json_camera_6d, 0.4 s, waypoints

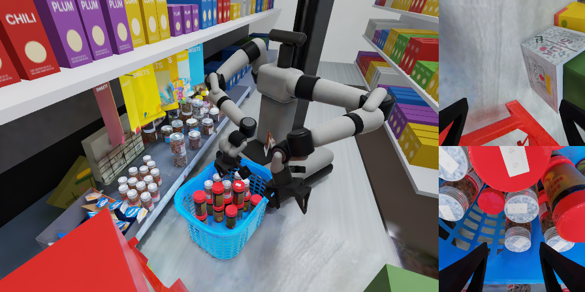R 26 116 968, -13 69 72, -70 45 -56, 51. L 222 192 694, 30 93 20, 66 -5 -75, 89. Camera 761, 0 -83 -56
{"right": {"position": [0.026, 0.116, 0.968], "rotation": [0.708, 0.568, -0.420, -0.695, 0.454, -0.557], "gripper": 0.051}, "left": {"position": [0.222, 0.192, 0.694], "rotation": [0.693, -0.356, 0.627, 0.655, -0.052, -0.754], "gripper": 0.089}}

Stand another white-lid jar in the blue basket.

{"right": {"position": [-0.067, 0.115, 0.854], "rotation": [0.601, 0.512, -0.614, -0.781, 0.210, -0.589], "gripper": 0.052}, "left": {"position": [0.222, 0.192, 0.694], "rotation": [0.693, -0.356, 0.627, 0.655, -0.052, -0.754], "gripper": 0.089}}
